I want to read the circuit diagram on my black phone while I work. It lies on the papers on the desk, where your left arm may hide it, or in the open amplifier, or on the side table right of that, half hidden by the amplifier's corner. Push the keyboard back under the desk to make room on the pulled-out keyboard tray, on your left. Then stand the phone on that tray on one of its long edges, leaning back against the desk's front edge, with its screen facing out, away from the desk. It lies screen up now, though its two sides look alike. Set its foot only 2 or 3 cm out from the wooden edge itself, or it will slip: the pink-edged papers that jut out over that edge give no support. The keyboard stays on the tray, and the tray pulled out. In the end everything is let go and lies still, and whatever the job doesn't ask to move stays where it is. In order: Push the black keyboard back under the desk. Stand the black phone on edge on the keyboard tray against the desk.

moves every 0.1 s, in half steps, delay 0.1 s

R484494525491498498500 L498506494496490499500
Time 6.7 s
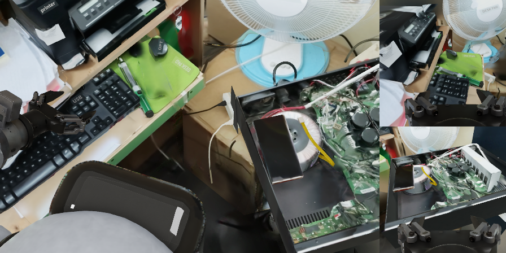C563 R589729302505561579600498495090e540682166 L439727384543559568585500447090e362680253

R470486548480494497500 L499512488491480496500
R459472568482490495500e754372514 L506510486488478495500e506512500
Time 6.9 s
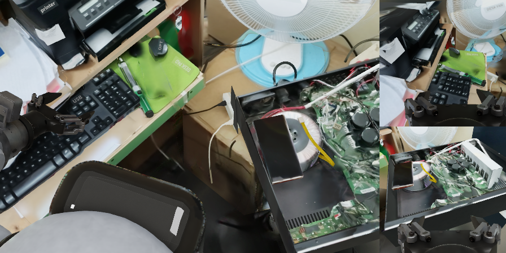C563 R588729305506565576600498494090e548680167 L438728383539561569587499451090e363681253

R452488556476488495500 L507508488488478495500e497500511
R449496554474488497500e743356613 L504512484489480497500
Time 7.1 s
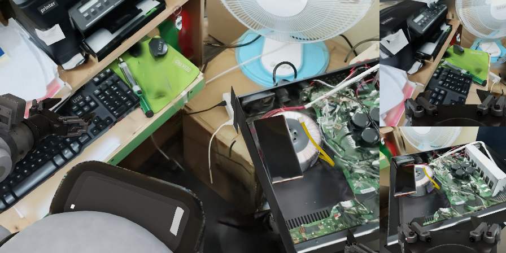C563 R585726312505570572600496496090e572669170 L438730382534563570591495460090e365683252

R452490556476488495500e693388644 L504512484489480497500
R460492557477490494500 L504512484488480495500e497502518
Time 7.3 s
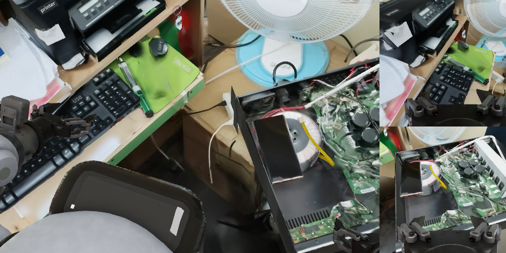C563 R580725317503576565600496500090e596655182 L437731380529566569594493468090e365684253

R461492561480490495500 L504510486489480497500e499508519
R468494563482492495500 L504512486489478497500
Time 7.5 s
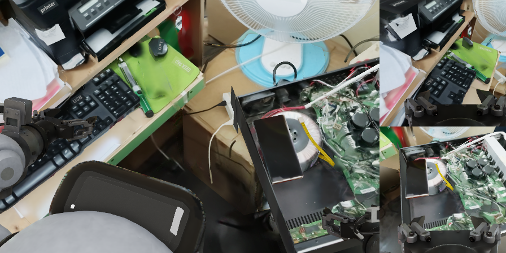C563 R575725323502581558600495503090e610646199 L437733379524569568596490476090e365685255

R470498563484494494500 L507510488490478495500
R471502565486494494500 L506510486490478495500e505514524
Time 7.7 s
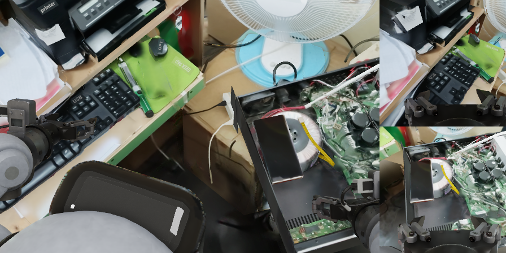C563 R571724329501585553600495506090e618634218 L437734377519572567598489484090e367688256

R473502564486494494500 L504510486489480497500e493502535
R473504564486496496500 L504510486489480497500
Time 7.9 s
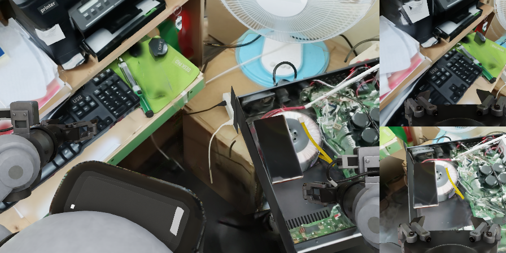C563 R567725335501588548599494508090e620623236 L437736376515574566599486493090e368690258

R471506567486496496500 L505510488490478495500
R471508567486496496500 L505510488490478495500e498506538
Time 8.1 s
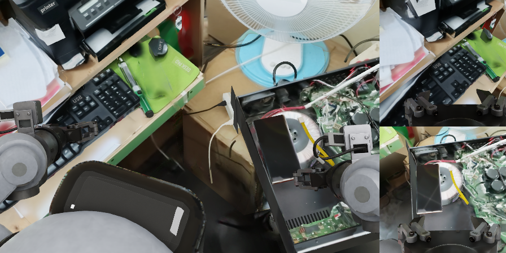C563 R564725341502590543599493510090e619616251 L436737374510577563599486502090e369691261

R469506567486496496500e452448622 L503510489488478495500e486492552
R469506567487496498500e444450616 L501510489489480499500
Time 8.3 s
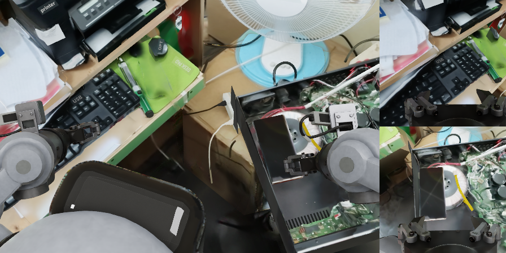C563 R560726347502592538599493512090e615611263 L436738373506579561598484511090e369693264

R472504568486496496500 L503512489489478497500
R476512567486496496500 L504514486488478495500e503506541
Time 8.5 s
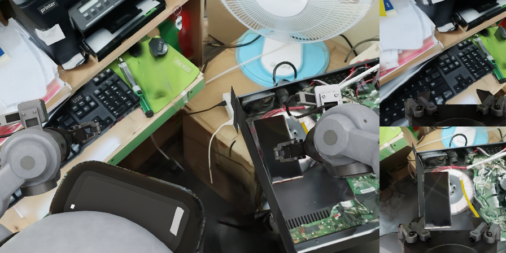C563 R556727353502594533599493514090e609607275 L436739371502582558597484520090e370694268

R470520569487496498500 L503512489490478495500e497498547
R473524564487498498500e428484589 L497512490489478499500
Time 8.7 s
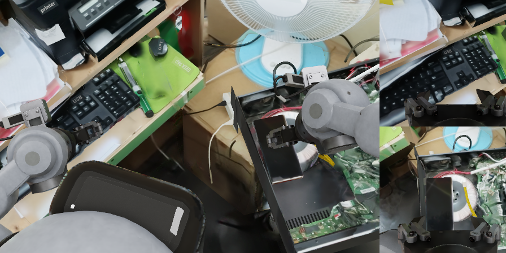C563 R553728359503596528598492516090e603605285 L436741370499584554594483529090e371695271

R483536551493498498500e438490572 L501514487489478497500
R501546533 L504510491490482495500e454434584
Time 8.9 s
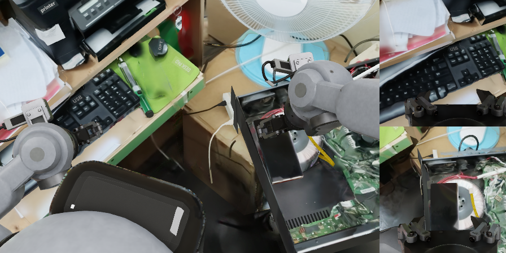C563 R550731365503597524598493518090e597605293 L436742368495586550591483537090e370695276

R507550517 L496508495492486500500e445414591
R499542513 L495506497494490502500
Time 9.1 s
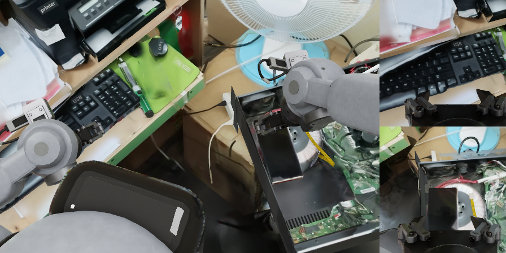C563 R550736368504597524598492518090e594606297 L436743367494588547588483544090e366689284

R499528511e472494525 L498506494496492499500
R499514504e470480519 L499510490493484498500e480438566
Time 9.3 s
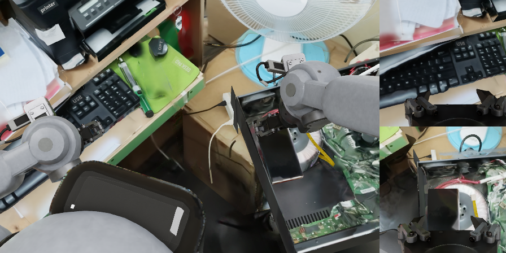C563 R550740369503597523598493518090e593607299 L436744367492589545587484547090e363683290

R505502503 L499512488489478497500e481422587
R506498505 L493508496490482501500
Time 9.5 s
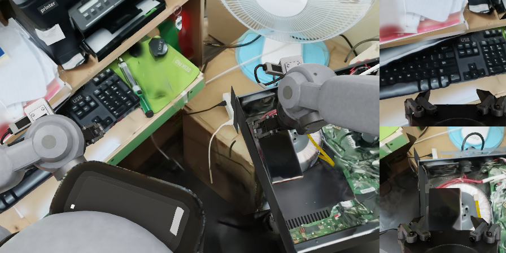C563 R550741369503597523598492518090e590606301 L436745365491591541583484554090e362678296

L498506499496490501500
Re479480508 L497506497496492499500
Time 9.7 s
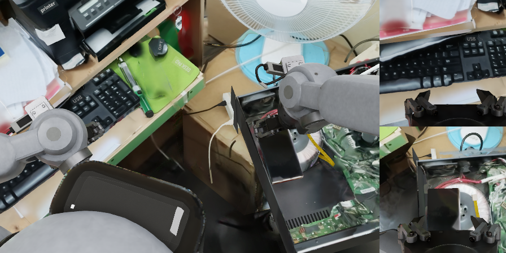C563 R550741369504597523598492518090e589605301 L436746364488592537579486559090e361673302

Re476476509 L498508492493488498500e500474529
R505498503 L496506495494486500500e500468537
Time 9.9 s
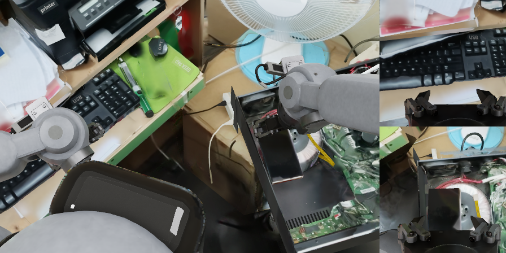C563 R550741369503597523598493518090e588604302 L436747363488593535577487562090e361671304

L497506497494486500500
L498508494493486498500
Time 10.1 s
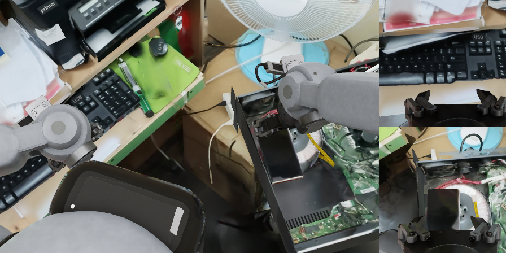C563 R550741369504597524598492518090e587603302 L436748363487594532574488566090e362669307

L498504499498492499500
Re483486505
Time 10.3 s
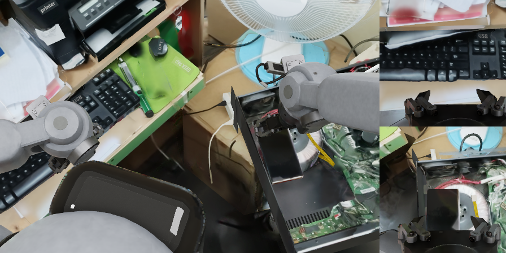C563 R550741369504597523598492518090e587603302 L436748362486595529571489570090e362668309

Re485486504 Le498486509
Le499488511
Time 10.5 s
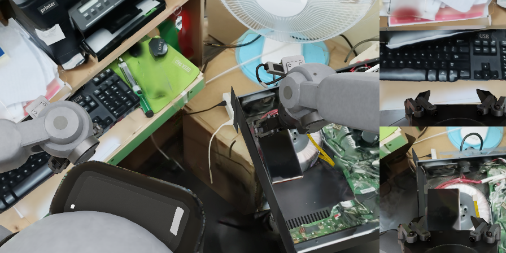C563 R550741369503597523598492518090e586602303 L436748362486595529570489570090e362667309

hold
hold
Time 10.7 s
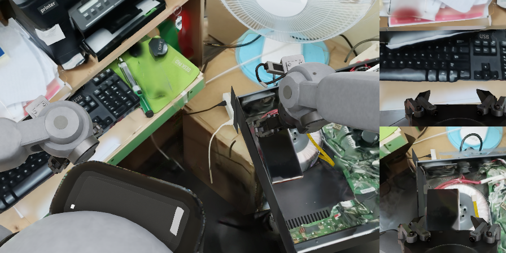C563 R550741369504597523598492518090e586602303 L435748362486594529571489570090e362666310

hold
hold
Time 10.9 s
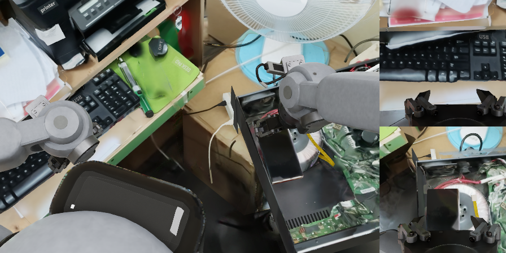C563 R550741369504597523598492518090e585602303 L435748362486594529571489570090e362666310

hold
hold
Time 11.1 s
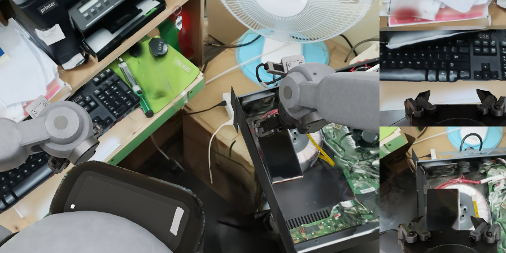C563 R550741369504597523598492518090e585602303 L435748362486594529571489570090e362666310

hold
R496516499 L494528493499500502500
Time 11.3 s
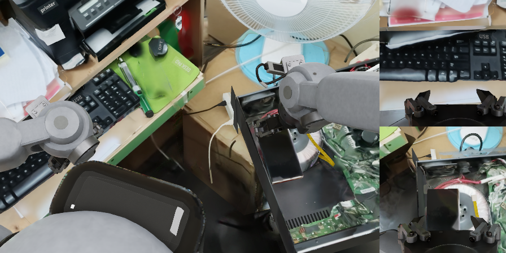C563 R550741369504597523598492518090e585602303 L435748362486594529570489570090e362666310

R492530500501500502500 L488558487
R493528496 L489550484
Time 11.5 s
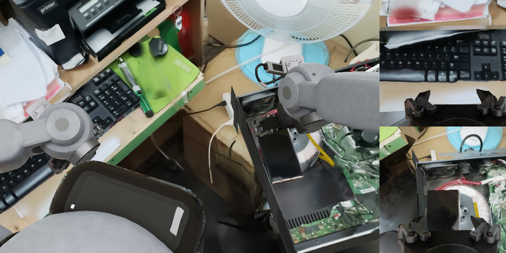C563 R550742370503597524598492517090e585602303 L435751362486594530571489570090e362667310

R498526501 L477536498497500505500
R500528506 L470534517500500506500e499490504
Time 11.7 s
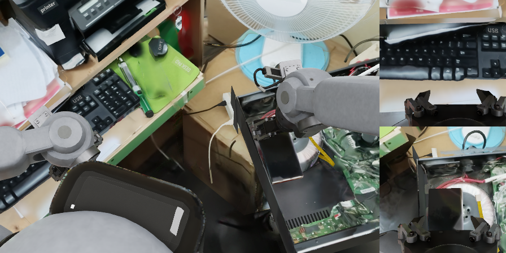C563 R549745370503597524598493517090e585604305 L434756361485594529571490570090e362667309

R501532504 L454528530502498508500e495482506
R503532503 L448510542505496509500
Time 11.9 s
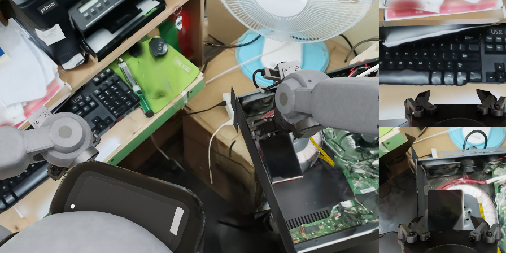C563 R549748370503597524598493517090e585606306 L431759363483594529571491570090e362667309

R503526503498500501490 L447500547505498509500
R502520501498500501490 L444500550507496508500
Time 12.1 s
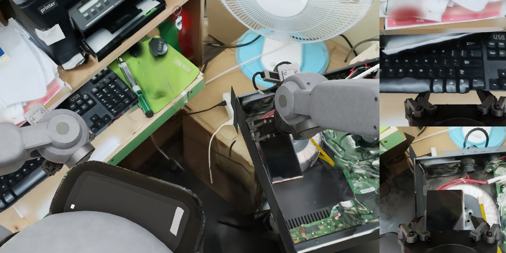C563 R549750371503597524598493517089e584608307 L427760366481593530571492570090e361665310

R502510501500500500477 L439498555509496510500
R501506498500500500483 L441498555507496510500
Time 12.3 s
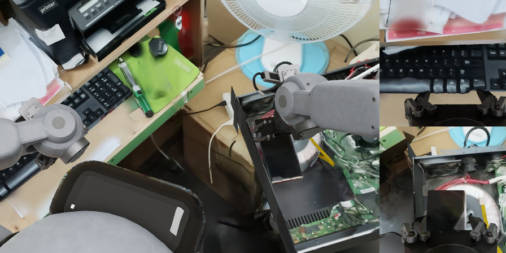C563 R550752371502597524598493517079e584609308 L422760371478592532570492571090e361664309

R501502498499500498488 L443498554507496510500
R501504498499500498489 L443498554507496510500
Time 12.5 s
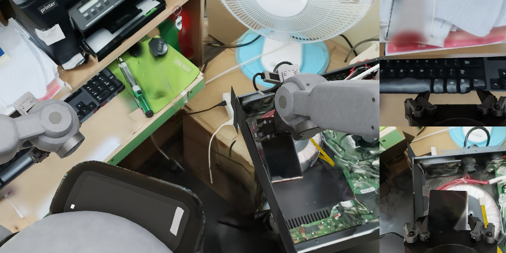C563 R550752372502597524598493517076e584610308 L417760375475591534570493571090e360663309

R501486498500500500489 L447498548506498507500
R501468498 L454496542
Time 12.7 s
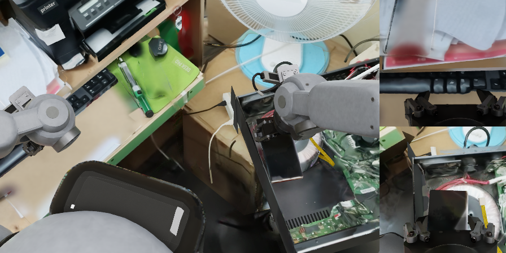C563 R550752371503597524598493518076e584609308 L412760380472589535570493571090e360662310

R502450501 L468496528
R499446504 L483496513
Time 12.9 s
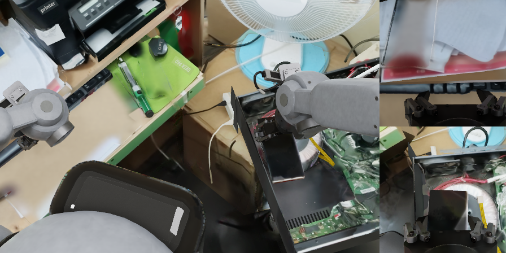C563 R550748371503597523598493517076e584607306 L409760383472589536570493571090e360661309

R499458502 L493498506e500488506
R499468502 L493498506e500488508
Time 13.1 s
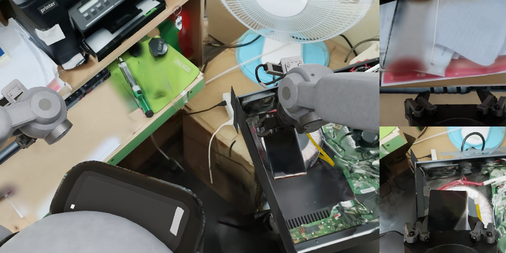C563 R550744371503597523598493517076e585604305 L408760384472589536569493572090e360661309

R500472500 L493498506
R501472502 L493498506
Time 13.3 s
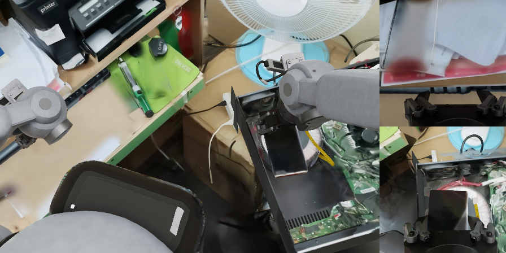C563 R550741371503597523598493517076e585602303 L408760384472589536569493572090e360660310

R501476502 L495498504
R498482501
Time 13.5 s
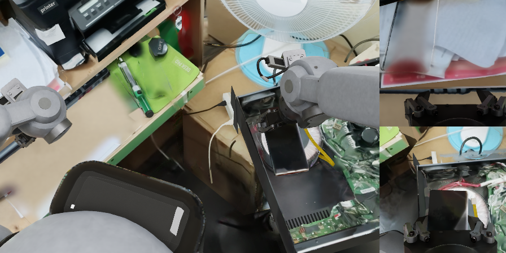C563 R550739371503597523598493517076e585600302 L408760384472589536569493572090e360660310

R498484501
R500486500e491484496
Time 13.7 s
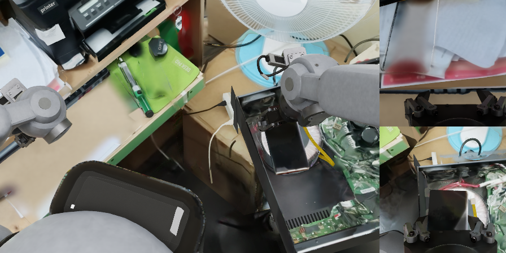C563 R550737371503597523598493517076e585599302 L407760385471589536569493572090e360659310

R501484502e489482497
R501486502
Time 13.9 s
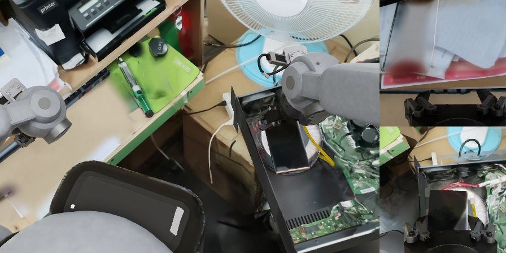C563 R550736371502597523598493517076e584598302 L407760385471589536569493572090e360659310

R500488500
R499494498
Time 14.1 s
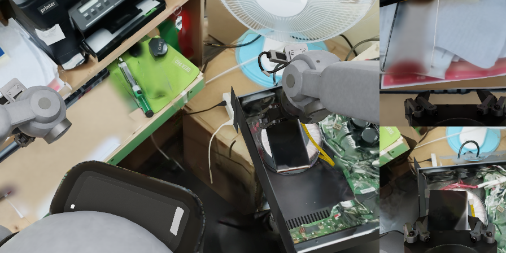C563 R550735371503597524598493517076e584597301 L407760385471589536569493572090e360659310

Le500490506
Le500490506
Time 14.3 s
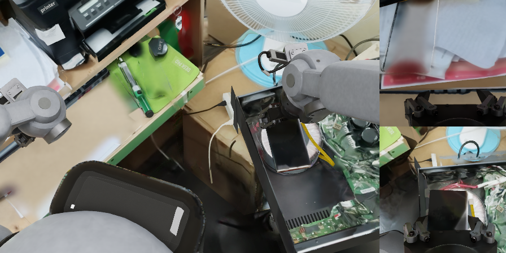C563 R550734371503597524598493517076e584597301 L407760385471589536569493572090e360659310

hold
hold
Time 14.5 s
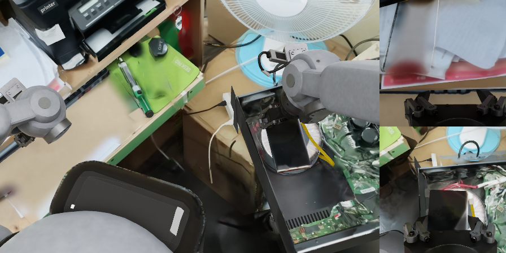C563 R550734371503597524598493517076e584597301 L407760385471589536569493572090e360658311

hold
hold
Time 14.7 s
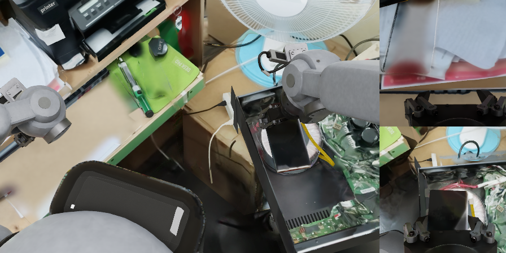C563 R550734371503597524598493517076e584597301 L407760385471589536569493572090e360658311

R490462509 L530472475
R480426518501502502490 L557442452
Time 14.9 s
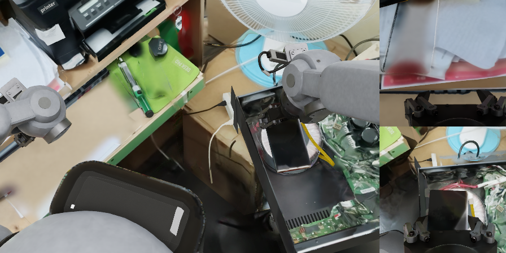C563 R550733371503597523598493517076e583596300 L407759384470588536569494572090e360658311

R474430532508510514490 L573440458504516493493
R476460532512516526490 L568450474510530491493
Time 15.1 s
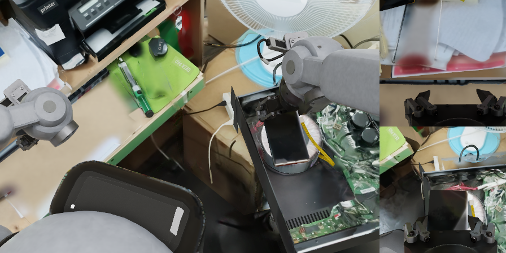C563 R547726373500597524599496516076e583593298 L413753380471588537570493571089e359657311

R478480525511520532490 L553456481510536493486
R468480528511520532490 L557460480510540491490
